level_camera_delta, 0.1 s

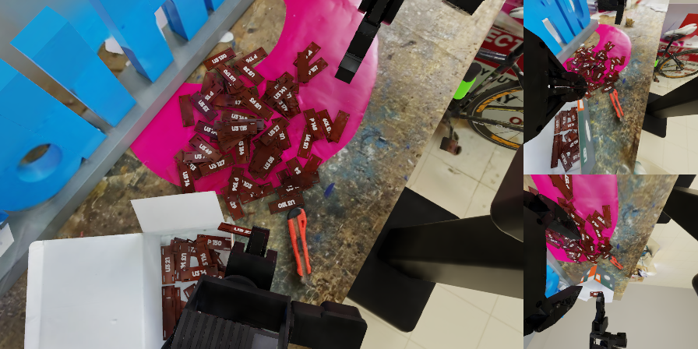R 139 532 277, -37 64 -67, -27 -77 -58, 103. L 3 541 15, 11 91 41, -22 42 -88, 2. Camera 753, 1 98 21, 100 -1 0

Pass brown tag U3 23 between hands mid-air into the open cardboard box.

R540506552503507496499 L454513458491497503498
